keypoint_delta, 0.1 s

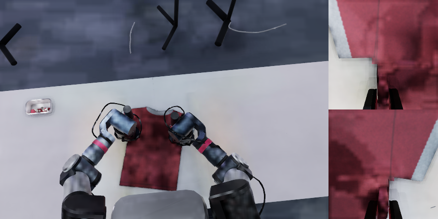R 60 1279 339, -1 100 0, 99 1 -10, 12. L -205 1279 363, 0 100 1, 100 0 -8, 12. Camera 1305, -2 93 37, 100 2 0

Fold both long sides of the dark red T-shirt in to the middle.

R504500490505500497496500504 L501500464495500503504500498
